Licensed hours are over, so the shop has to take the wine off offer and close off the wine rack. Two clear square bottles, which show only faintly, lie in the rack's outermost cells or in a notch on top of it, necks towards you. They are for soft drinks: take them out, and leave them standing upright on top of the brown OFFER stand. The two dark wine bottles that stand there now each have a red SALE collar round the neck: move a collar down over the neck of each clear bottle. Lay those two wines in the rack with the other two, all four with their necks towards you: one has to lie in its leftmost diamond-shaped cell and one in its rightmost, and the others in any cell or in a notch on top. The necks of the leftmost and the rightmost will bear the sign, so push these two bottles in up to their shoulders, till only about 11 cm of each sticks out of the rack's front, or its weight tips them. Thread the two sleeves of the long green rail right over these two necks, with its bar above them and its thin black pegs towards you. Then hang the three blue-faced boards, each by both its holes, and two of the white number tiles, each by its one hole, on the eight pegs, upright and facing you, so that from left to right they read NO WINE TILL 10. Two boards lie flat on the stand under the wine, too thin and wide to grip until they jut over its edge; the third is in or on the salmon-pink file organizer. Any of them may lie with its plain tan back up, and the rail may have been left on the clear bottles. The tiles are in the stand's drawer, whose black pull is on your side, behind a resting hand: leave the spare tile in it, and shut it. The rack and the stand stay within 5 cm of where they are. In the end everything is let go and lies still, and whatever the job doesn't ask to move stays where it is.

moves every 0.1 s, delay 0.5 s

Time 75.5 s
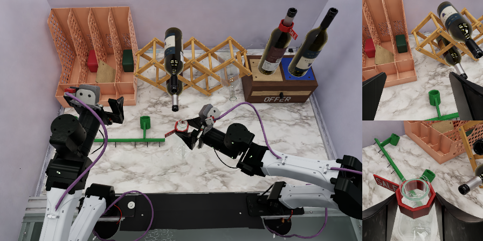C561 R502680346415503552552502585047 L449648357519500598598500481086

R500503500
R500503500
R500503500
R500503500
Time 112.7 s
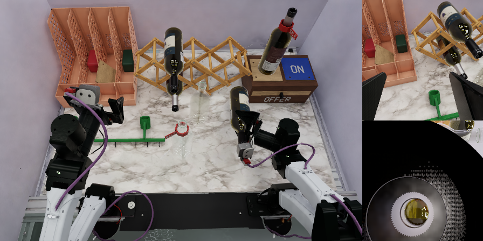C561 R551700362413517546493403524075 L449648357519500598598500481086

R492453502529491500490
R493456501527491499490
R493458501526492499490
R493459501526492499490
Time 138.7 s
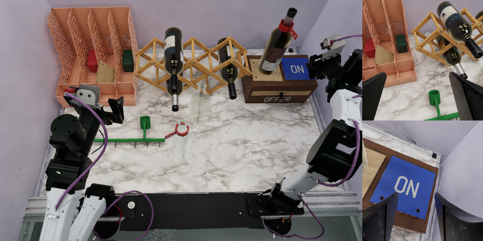C561 R629673421486530594595476521048 L449648357519500598598500481086

R499527491487509508500
R497523492490506506500
R497520494491505505500
R496519495492504504500
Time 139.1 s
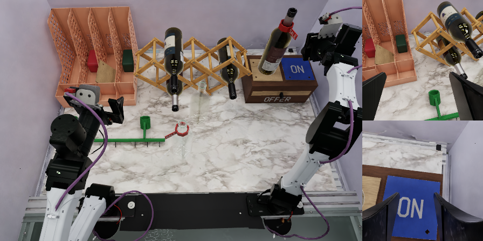C561 R627676432496545589599493507047 L449648357519500598598500481086

R496518495492503504500
R495518495493503504500
R495518496493503504500
R496518496493503504500
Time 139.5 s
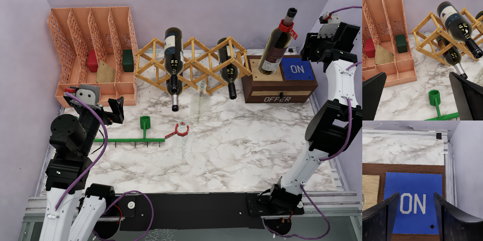C561 R628678431499549587600497503047 L449648357519500598598500481086

R496518496493503504500
R495518496493503504500
R495518496493502504500
R495518496493502504500
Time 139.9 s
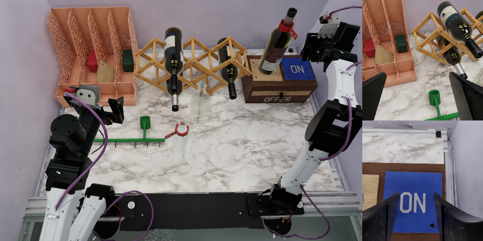C561 R628678430500550587600497502047 L449648357519500598598500481086

R495518496493502504500
R495517496493502504500
R495517496494502504500
R496516496494502503500
R497513496495502503500
R497513496495502502500
R497513496495502502500
R497513497495502502500
R497512497495502502500
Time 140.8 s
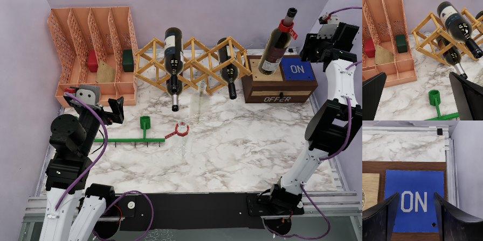C561 R628679430500551586600498502047 L449648357519500598598500481086

R497512497495502503500
R497512497496502503500
R497512497496502502500
R497511497496502502500
R497511497496502502500
R497511497496502502500
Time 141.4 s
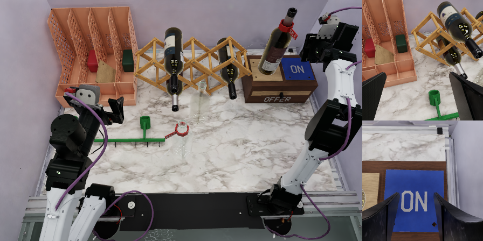C561 R628680430500552585600498501047 L449648357519500598598500481086

R497511497496502502500
R497511497496502502500
R497511497496501502500
R498511497497501502500
R500509497497500502500
R501508498
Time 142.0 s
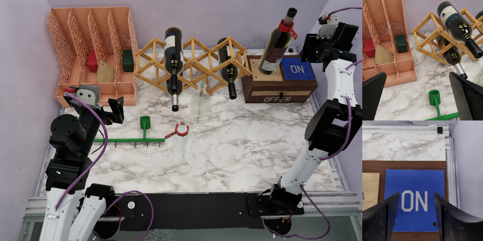C561 R628680430500552585600498501047 L449648357519500598598500481086

R500508498
R500507498
R501505498
R501504498
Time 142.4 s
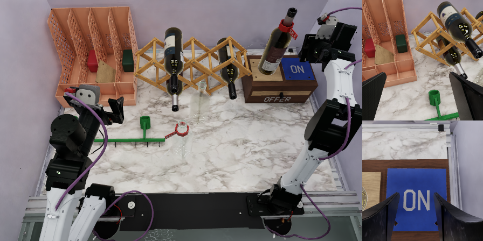C561 R627681430500553585600499500047 L449648357519500598598500481086

R501504498
R501507503
R500510507
R500518520
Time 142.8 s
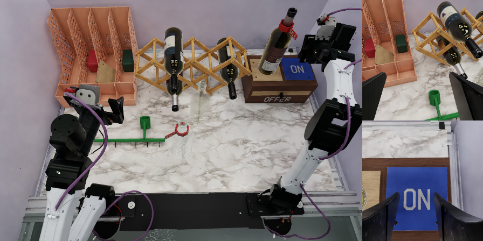C561 R627682430500555584600500500047 L449648357519500598598500481086

R499522531
R499523541
R499523545
R501517537503501499500
R502512529504502499500
R503506515503502499500
R504505508
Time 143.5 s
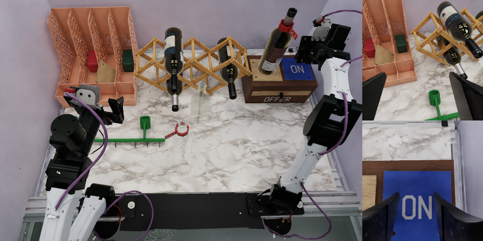C561 R626690436499558582600502501047 L449648357519500598598500481086

R503508504501501499500
R503511502500501500500
R502515501499500500500
R501520500498500500500
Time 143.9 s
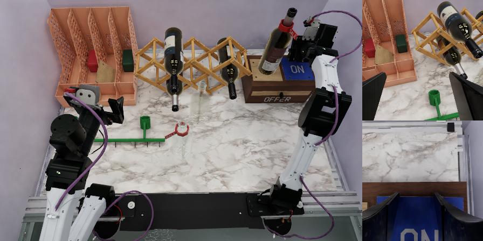C561 R625698445499558581600502500046 L449648357519500598598500481086

R501526494496500501500
R500530488493501502500
R499537480490501503500
R498544471486501504500
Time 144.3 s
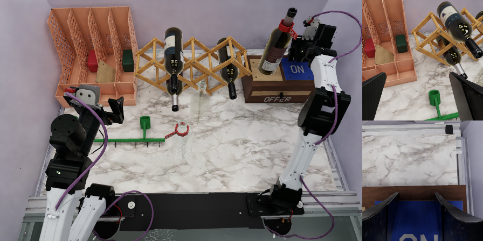C561 R626698446500557582600501499046 L449648357519500598598500481086

R498546463484501504500
R497547455482501505500
R496547448481501505500
R495547444480500505500
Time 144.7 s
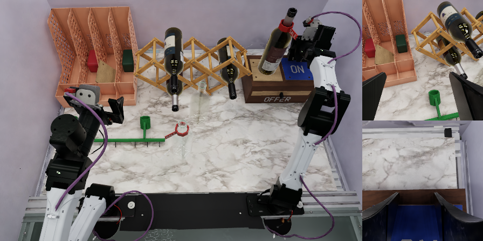C561 R626698447500555584600500499046 L449648357519500598598500481086

R497548442480501506500
R499549442480501506500
R500549441480501506500
R500550440479501506500
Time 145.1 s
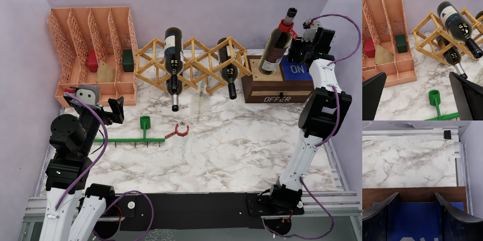C561 R625698444501552585600499499046 L449648357519500598598500481086

R500551440479501506500
R500551439479501507500
R500546447481501506500
R500541456483501505500
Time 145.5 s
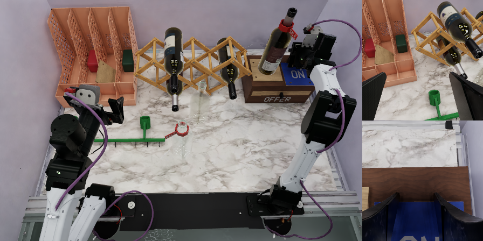C561 R624698437501553585600500499046 L449648357519500598598500481086

R501536467485501505500
R501530473487500504500
R502527476488501504500
R502524478490500503500
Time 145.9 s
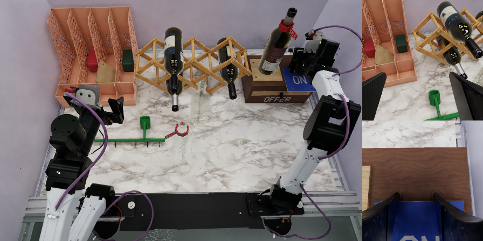C561 R624698429500553585600500500046 L449648357519500598598500481086

R502518479490500503500
R503513480491500503500
R503500483493500502500
R504486485495500501500
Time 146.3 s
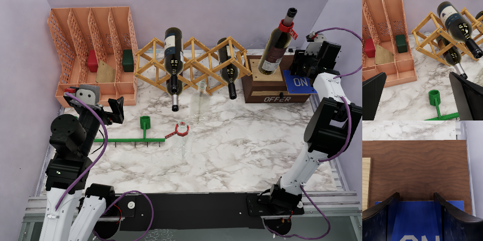C561 R624698428500553585600500500046 L449648357519500598598500481086

R504480488496500501500
R504473491499500500500
R505473494
R505476495503500499500
R505480495503500498500
R505481495503500498500
R506481496503500498500
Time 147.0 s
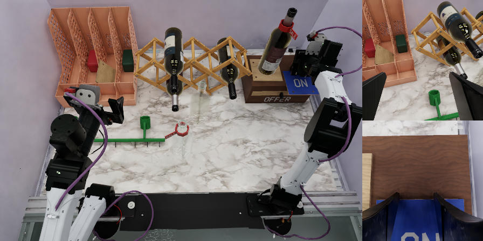C561 R624697427499557582600502500046 L449648357519500598598500481086

R506480496503500498500
R506480497504500498500
R506480497504500498500
R506480497504500498500
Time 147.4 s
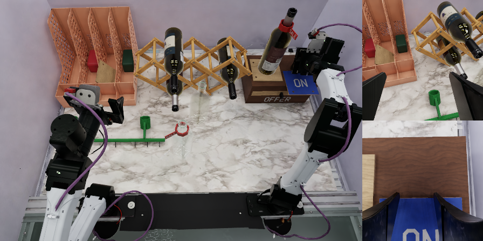C561 R624695426499558582600502500046 L449648357519500598598500481086

R506480497504500498500
R506480497504500498500
R506480497504500498500
R506480497504500498500
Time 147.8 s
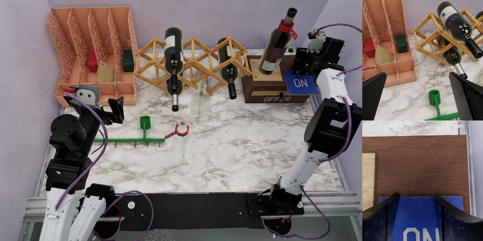C561 R624695426499558581600502500046 L449648357519500598598500481086

R505481497504500498500
R504482498504499498500
R501486500503499498500
R499493501
R499498500
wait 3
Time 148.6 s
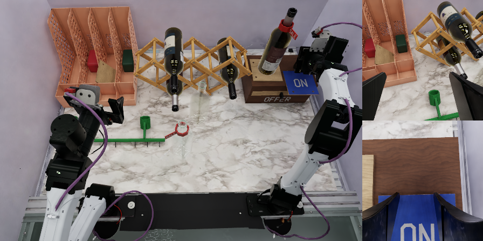C561 R626691426501556583600501498046 L449648357519500598598500481086

hold
hold
hold
hold
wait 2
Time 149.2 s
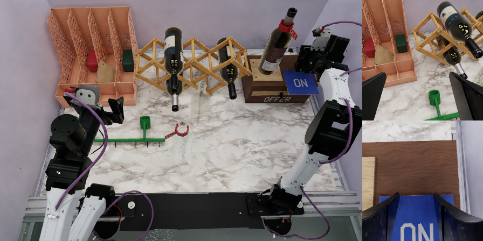C561 R626691426501556583600501499046 L449648357519500598598500481086

hold
hold
hold
hold
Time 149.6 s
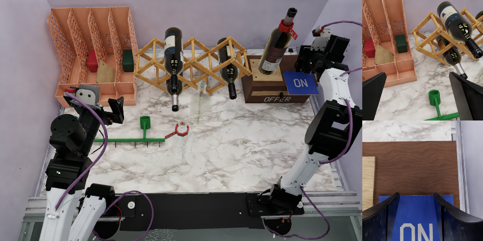C561 R626690426500555583600500500046 L449648357519500598598500481086

R498498496501498502500
R497494491503496503500
R493485477508492505500
R490479465511488507500
R482471454516483508509
R475462452520479507509
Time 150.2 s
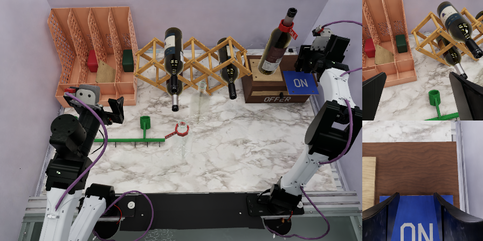C561 R626690426500555583600500500046 L449648357519500598598500481086

R466456458522478505512
R461451466521478504506
R459445480519480502510
R460444489517483501507
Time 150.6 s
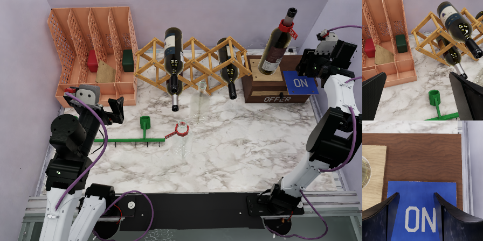C561 R624685415491549587600506507048 L449648357519500598598500481086

R464449501515488502509
R467452512514491503505
R472457526514493504507
R479462536514496505500
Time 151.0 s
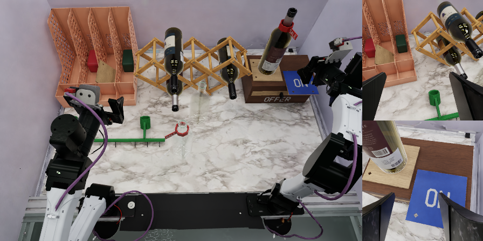C561 R614667402473528592596505527061 L449648357519500598598500481086

R487473536512498506500
R493486536508500507500
R498497528504501507500
R501499522502502506500
